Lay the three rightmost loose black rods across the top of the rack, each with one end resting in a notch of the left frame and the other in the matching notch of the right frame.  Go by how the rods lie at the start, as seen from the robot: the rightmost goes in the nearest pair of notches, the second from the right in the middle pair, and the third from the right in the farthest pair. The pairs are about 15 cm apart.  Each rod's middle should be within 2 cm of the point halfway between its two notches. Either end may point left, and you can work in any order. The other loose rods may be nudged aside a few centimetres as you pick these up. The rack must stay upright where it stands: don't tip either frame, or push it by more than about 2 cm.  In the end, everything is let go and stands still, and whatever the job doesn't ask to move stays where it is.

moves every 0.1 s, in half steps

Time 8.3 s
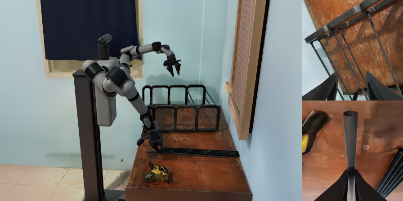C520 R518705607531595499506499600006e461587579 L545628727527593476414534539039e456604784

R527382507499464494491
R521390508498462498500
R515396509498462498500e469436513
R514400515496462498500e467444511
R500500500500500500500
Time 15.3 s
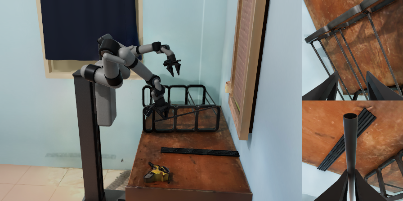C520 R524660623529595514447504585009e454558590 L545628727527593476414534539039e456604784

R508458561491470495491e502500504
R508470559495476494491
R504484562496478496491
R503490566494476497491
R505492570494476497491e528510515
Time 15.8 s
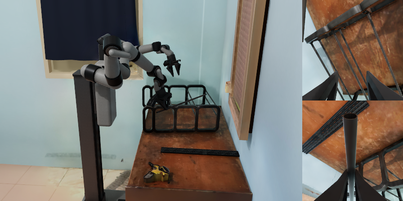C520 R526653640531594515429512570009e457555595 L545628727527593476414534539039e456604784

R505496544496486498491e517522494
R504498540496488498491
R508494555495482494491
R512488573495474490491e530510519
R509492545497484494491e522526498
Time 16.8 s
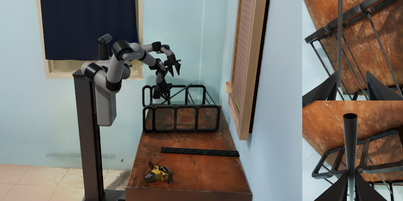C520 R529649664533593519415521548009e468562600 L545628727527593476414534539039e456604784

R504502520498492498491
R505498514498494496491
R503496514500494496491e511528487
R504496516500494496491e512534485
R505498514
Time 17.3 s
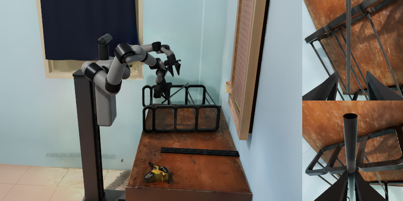C520 R529649668533592519413522543009e471565600 L545628727527593476414534539039e456604784

R507496509500496496491
R505494510500496496491
R503496510500496498491e507522493
R505496512500496498491e509526491
R505500506
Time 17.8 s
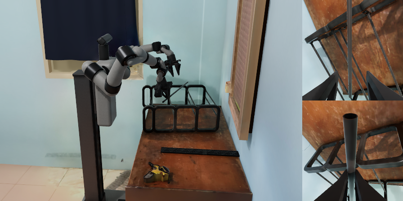C520 R530648670533592520412523541009e472568600 L545628727527593476414534539039e456604784

hold
R504496500
R504496500
R504496500
hold
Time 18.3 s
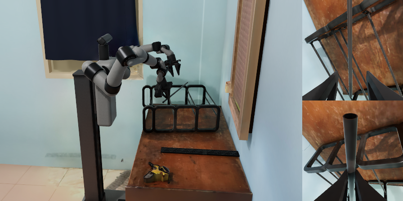C520 R530649670533592520412523541009e472568600 L545628727527593476414534539039e456604784

hold
L507522493488506505500
L517544488477510510500
L521560486473512515500
L520556482473512513500
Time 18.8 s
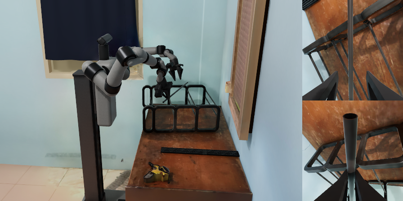C520 R530648670534592520412524541009e473569600 L549636725518590460415535539039e458604784

L518548480479510508500
L512544483485506508500
L508536481488506505500
L507528485490506505500
L505522489492504505500e516478496
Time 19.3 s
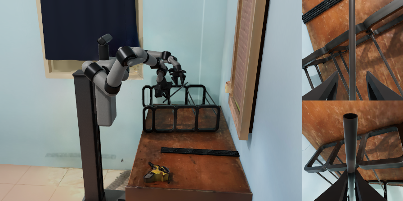C520 R530648670534592520412524541009e473569600 L552647722511585448414534539039e463603782

L503518490e512476499
L505500485
L506492483499504494500
L503506490
L499508492
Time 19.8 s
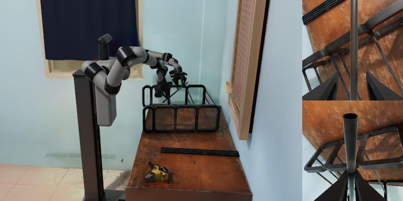C520 R530648670534592520412524541009e473569600 L553649720511584447415535539039e465600782

L497510492
L499510492
L499508494500502500462e508488497
L500504498500502502462e506488497
L500494496502502500478
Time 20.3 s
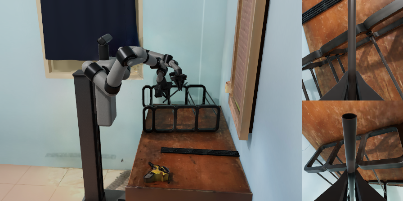C520 R530648670534592520412524541009e473569600 L553651719510584447414534538009e466599782

L499490492500502498492
L500494496500502498492
L500494496500502498492
L500494496
L500494496
L500496496
L500496496
L498498496
L498498496
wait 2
R498500500500500500516
R498500500500500500516
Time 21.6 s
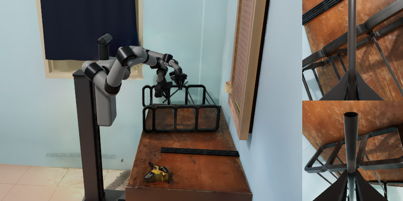C520 R530648670534592519412524541016e472569600 L553650718510584447415535539009e466599782

R498500500500500500513
L503504506
L503504506
L500504504
L500504504
R494482483502510502500 L502502504
R486466463503522506500 L502502502
R491478451503530508500 L482506520500494500492
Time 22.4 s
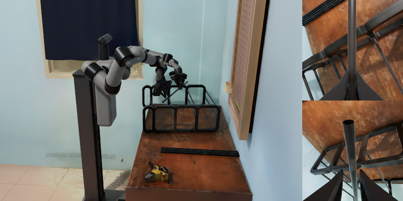C520 R529645666534592518416521550023e469569597 L552650719510584447415535539009e464600782

R501500450503534508500 L462512540498490498492
R501520450503536510500e489528469 L455514553498486496492
R499522454505534510500e489534469 L459510552497486494492
R501524456509534509500 L457512551498486496492
R503526453507536509500 L457514551498486496492
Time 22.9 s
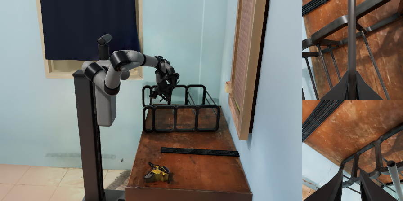C520 R530648654533594511434514574023e466573590 L542652731519583447412539529009e446619785

R503528455509536509500 L455516551500486496492
R504526459511534507500 L455518553500486496492
R504530457509536505500 L455518551500486498492e429572473
R502536458509536507500 L453518551500486498492e432568467
R502544458509534507500e483548470 L459508548497486494492
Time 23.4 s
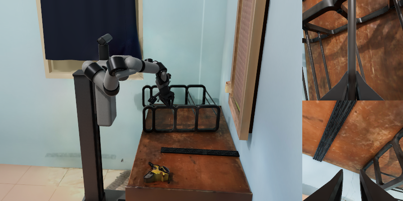C520 R532655643532595507460507591023e462579584 L530656743527581449411541518009e428635780

R504548457511536505500e481554470 L459508552499486494492
R504558461510534503500 L455518547500486498492
R504564461506532503500 L456518545502488498492
R497554474504522504500 L469512531502492498492e469532469
R498558480502518504500 L475514529502492500492e477532470
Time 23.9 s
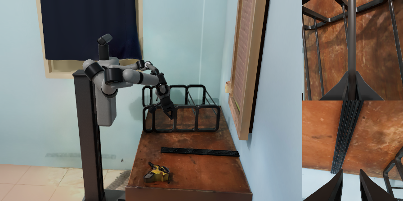C520 R534667634532594505485500599023e459589579 L521659754534580451410544509009e416643772

R504564479500518502500 L477508529502492496492
R499578474500518504500 L473510533502492496492
R500578478500516502500e517510504 L469518535502492498492
R502578480500516502500e525502509 L469524535500492500492
R498572484498512502500 L472522537500490500492e479524468
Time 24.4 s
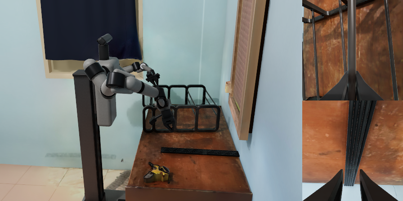C520 R535685628532595500501500600023e462594579 L514662761539579453411546504009e409647766

R505568489500510500500 L473526533502492500492e482526466
R499580486500510502500e534512517 L477528531502492498492
R493584489500510504500e540506522 L477528531502494498492
R497570494 L479532526500494500492
R502556498500502500500 L484530520e493520475
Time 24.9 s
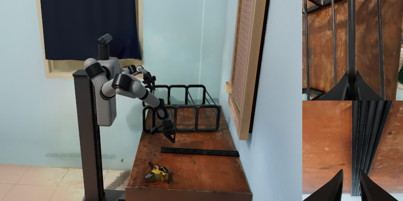C520 R537701625533594497510499600023e469597583 L508669767542579455412547500009e405651760

R494554499e533504523 L488524515502496498492e500522476
R490548499e537492528 L493516515
R496534498498500502500 L495514513
R506516499 L497512510
R502518502e522494520 L495512509500496500492
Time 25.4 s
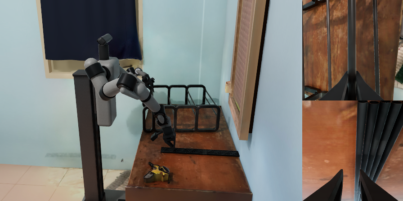C520 R537710624533594497511500599023e474598587 L507673770544578456412548499009e405653757

R493522507e524494522 L495514509e501512486
R492520499 L493516509e503514486
R500514500 L497514508
R500512500 L499508506
R494514501 L499508506
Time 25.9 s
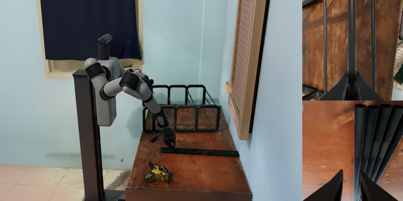C520 R537712625532595497511500599023e477598589 L505676771544578456412548497009e405655755

R494516503e513502513 L497508508
R496514500e511498511 L499508506
R496508498 L500504504
hold
hold
hold
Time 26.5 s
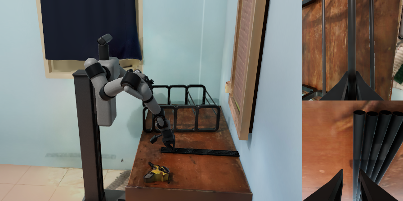C520 R536714625532595497510500599023e478599590 L505676771544578456412548497009e405655755

hold
hold
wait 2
R500506500 L500500500502498500522
R500512500 L500500500502500500522
R496516500 L498500498500500500517
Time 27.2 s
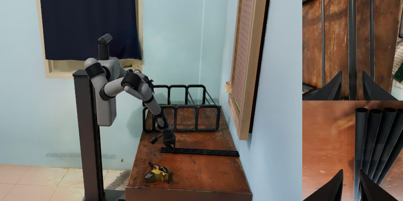C520 R537715624532595497511500599023e479599591 L505677772545579457412548497028e405655755

R494518503
R496514502 L492476505
R498510502 L487452511
R496510502 L487444509
R496510502 L488456503
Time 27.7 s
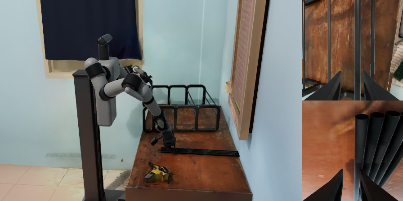C520 R537717624532595497512499599023e479600591 L503668774545578458413548496029e404654755

R492512503 L492464499
R492512503 L496480496
R492512503 L499482494
R492512503 L499478492
R490514503 L499476492e493488509
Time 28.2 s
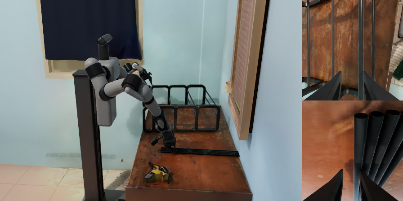C520 R537717625533594497511499599023e479601592 L502662774545578458413548496029e404653756

R490514503 L499482492e493488509
R490514503 L497488492
R490510503 L497488492
R500502500 L497486494
L497490494
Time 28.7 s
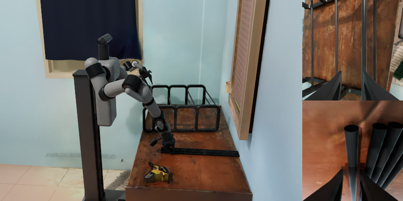C520 R536719625531595498511499599023e480602592 L502659773546578458413549496029e404652757

L497496494
R502500498 L499498494
hold
hold
hold
hold
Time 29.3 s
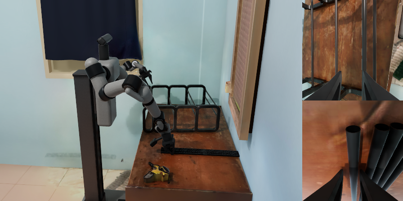C520 R536720625532595497511499599023e480602592 L502658773545578458413549496029e404652757

hold
hold
hold
R500500500500500500477 L513488487502502502500
R500500500500500500477 L527474471504506504500
R500476498500500500489 L536464462508508501500
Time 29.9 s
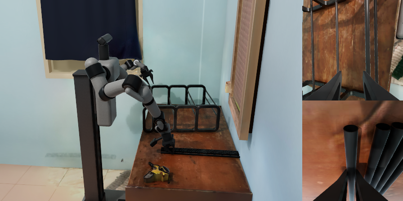C520 R535719625532595497511500599010e479601592 L505656769542580458411546499029e406651760

R498458498500500500490 L537460464508508501500
R498434502500494500490 L531468471508506501500e520476534
R494424501500490500490 L528472475506506499500e515472533
R490422501500488500490 L526478475504506500500
R486424503500484498490 L524480477504504502500
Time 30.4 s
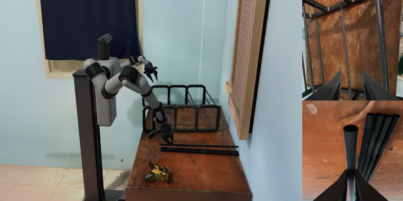C520 R533704625531595499503500600010e475589589 L511649762538583460411544506029e411646767

R484424506502480498490e459454476 L526474475506504501500
R483424508502480500490e455460474 L528472475506506499500
R485424508502480498490 L528474477506506499500
R483424512502478498490 L526476475506504499500e523470530
R483426514502478500490 L525476473506506499500e523466530
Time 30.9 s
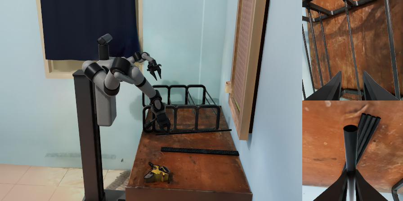C520 R527687628531595505483500599010e466578585 L517642756536586463411543512029e418641773

R488424517500476498490e458472486 L525480473506506501500
R490424521500474498490e460480484 L528482475504506502500
R495428525502476498490 L528478475504506500500
R501428530500476496490 L529476473506506499505
R504430536498472496490 L531478471506506499505
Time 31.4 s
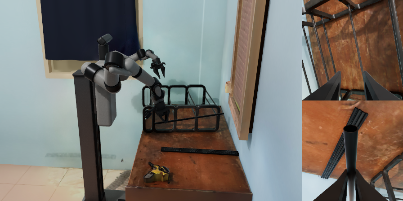C520 R525670633530595511463501593010e459571585 L523638749532588465410540518032e426634779

R504438536498474496490e490490503 L529480471506506497500
R504446538494474497490e499496506 L533480470506506497500e536458520
R509446547496472496490 L537480466508506499500e542450522
R502466536498480500490 L528486477506504499500
R500476536494478499490 L527486473506506499500
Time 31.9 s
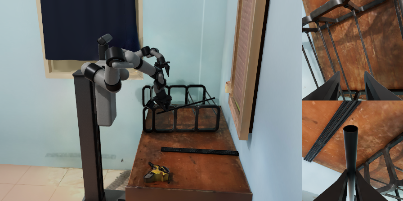C520 R526658643530594514443506582010e460567589 L530635741530590469411538526033e436625783

R503468550492470497490e518496520 L539482468506506499500
R506466562491464493490e525500524 L546478457510508499500
R504480560493466495490 L546476459510508499500
R498492557492466497490 L544478459510510497500
R504486554491470493490 L540480464508508497500
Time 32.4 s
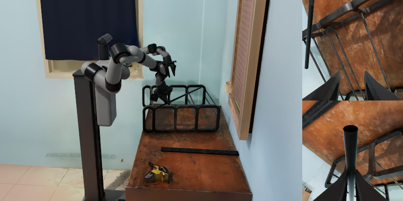C520 R529651657532593516422516561010e466564596 L540631732527593474413535535033e448612785

R502492538493480495490e519516508 L528484475506504497500
R500494534498482496490e518526498 L519488486504502498500
R501498526498486498490 L515490490
R500496522498488498490 L515492492500502498500
R498494524498486496490 L514492495
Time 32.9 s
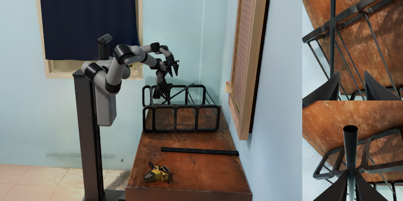C520 R530649665534592518416521549010e470566598 L543629728527593476414534538033e454606785

R500494520498488498490e510518499 L510494497
R500494518500492498490e510524495 L508494495
R497500512500494500490 L510492495502500498500
R497500510498494500490 L512492497
R495496513498492500490 L512492497
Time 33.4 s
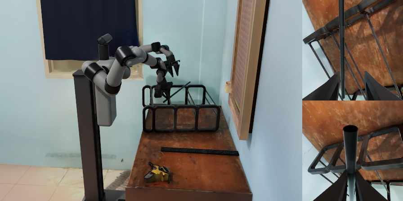C520 R530648668534592519413523543010e471568599 L544629727526594477414534539033e455604784

R497496510498494498490e506516497 L508494499
R499496510e505520493 L506496501
R498500504 L504496502
L504496502
L504496502
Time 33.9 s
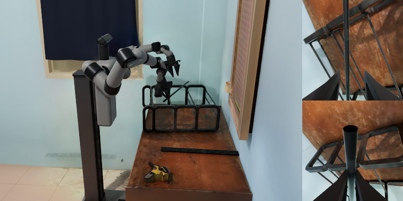C520 R530648670534592520412524541010e472570599 L545628726527594477414534539033e456604784

L504496502
L504498502
hold
hold
hold
L510520497488506505500
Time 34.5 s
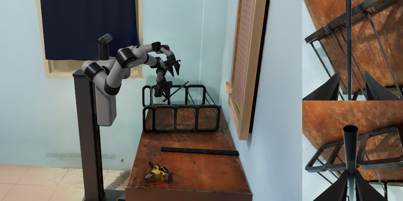C520 R530648670534592519412524541010e472570599 L546628726527593475415535539033e456604784

L519542494477512510500
L521556494473512515500
L521558490473512515500
L519550486479510512500
L512544485485508510500
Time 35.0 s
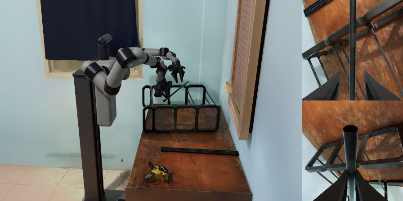C520 R530648670534592519412524541010e472570599 L551640725515587453415535538033e460603783

L509536485488508505500
L507532489492506505500
L503526492494504505500
L501520490
L499518490e510482499
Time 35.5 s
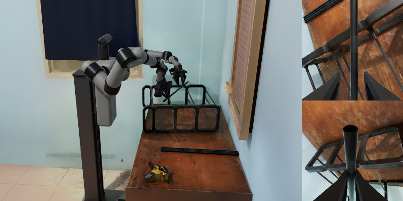C520 R530648670534592519412524541010e472570599 L553646723511585448414535538033e464602782

L499518490e510480499
L501504486500504500500
L503494490
L499506492
L499508492
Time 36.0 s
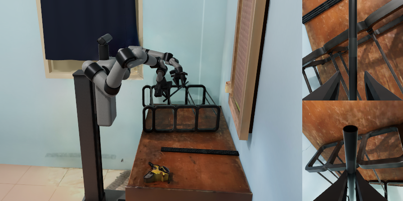C520 R530648670534592519412524541010e472570599 L554648721510585448415534539033e465599782

L499506494498502500467
L498506496498502500467
L498504498500500500482
L498504498500500500491
L498504498500500500491
L498504498500500500491
L498504500
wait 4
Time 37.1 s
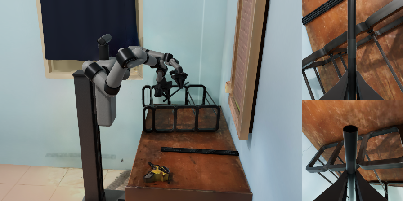C520 R530648670535592519412525541010e472571599 L553649720510584447415535539010e466599782

hold
hold
R500500500500498500514
R500500500500498500514
R500500500500500500512
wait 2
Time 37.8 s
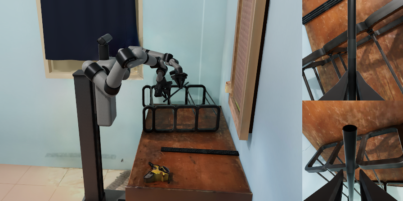C520 R530648670534592519412524541022e472571598 L553650721510584447415535539010e465600782

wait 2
R494484483502512502500
R489468467503522506500
R493478456505530508500 L496504521500494500491
R503496455505534506500 L492508539500488500491
R505516451505536510500 L489512551500486502491
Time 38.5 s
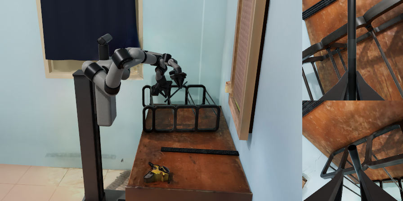C520 R529645662534593516422518560022e468571594 L553650725513584448413535535010e462603783

R503518455505536510500e489524475 L487510552500488502491
R504520457505536508500e489528473 L485514550498486502491
R504526457507536509500 L485516550498486500491
R504528457509536509500 L485516552500486500491
R508526461511536507500 L485514552500486502491
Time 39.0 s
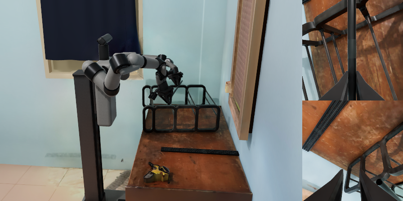C520 R531650651532594510444511582022e465576588 L550653738519584450410535525010e452613786

R506530461511536505500 L485514550498486502491
R504536459509536505500 L487516550498486502491
R502542462509536507500 L487516552500486502491
R506546461509536505500 L485516552500486502491
R504558461509534505500 L487516552498486502491e471542495
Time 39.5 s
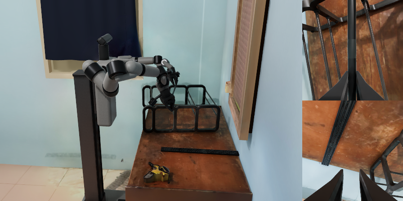C520 R534659641533594506472504596022e462582583 L547656751524585453407535515010e445620785

R502568464509532505500 L487518550498486502491e475540493
R497552474506522503500 L495504529498490498491
R498554480502518502500 L496500524500494498491
R506562477500518500500 L493514529500492502491
R501576474500518504500 L489518533500492502491
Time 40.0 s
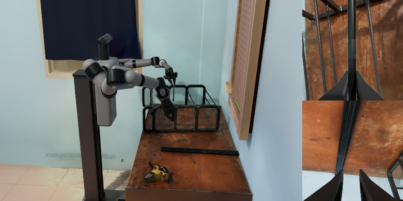C520 R535673635533594503491499600022e461591580 L545659758528584454407535507010e440626784

R500580476500518504500e517512504 L489522533500492502491
R504576476498518502500e525502511 L489524531500492502491
R502572480498514502500 L491522529500492500491e487524491
R505568489500510500500 L493524529498494500491e489526491
R499580486500512502500e532514517 L495524525498494500491
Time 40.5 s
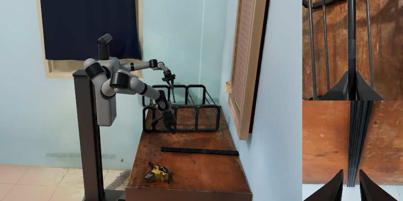C520 R537691630533594498506500600022e466595582 L543665766530585456406534501010e437631783

R495582486500512504500e536508522 L496520524
R497568492 L494524521500496500491
R502556496 L496526519
R493554495500502502500e533504525 L495526513
R492548497e535494529 L497518510500496500491
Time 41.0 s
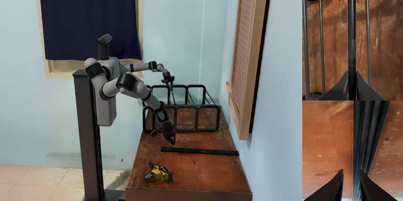C520 R536707628531595497511500599022e473598586 L542669770532585457406535499010e436632782

R496534498 L497514508e497518492
R506516501 L497514506e497518492
R502518498 L498512502
R494522501e518498516 L500506504
R496520500500502500500e520494518 L501510506
